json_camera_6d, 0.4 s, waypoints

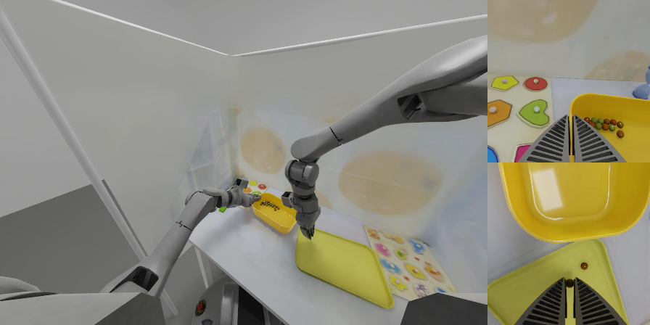R 281 309 581, 31 84 45, 71 -52 48, 10. L 88 200 784, 66 17 73, 71 17 -68, 4. Base. Camera 592, 0 -89 -46
{"right": {"position": [0.281, 0.309, 0.581], "rotation": [-0.633, -0.176, 0.754, 0.711, -0.517, 0.477], "gripper": 0.010}, "left": {"position": [0.088, 0.200, 0.784], "rotation": [0.237, -0.972, 0.012, 0.713, 0.165, -0.682], "gripper": 0.004}, "base": [0.000, 0.000, 0.000]}

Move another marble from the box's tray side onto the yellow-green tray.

{"right": {"position": [0.283, 0.318, 0.581], "rotation": [-0.633, -0.167, 0.756, 0.710, -0.514, 0.481], "gripper": 0.006}, "left": {"position": [0.087, 0.200, 0.783], "rotation": [0.232, -0.972, 0.021, 0.718, 0.157, -0.679], "gripper": 0.000}, "base": [0.000, 0.000, -0.001]}
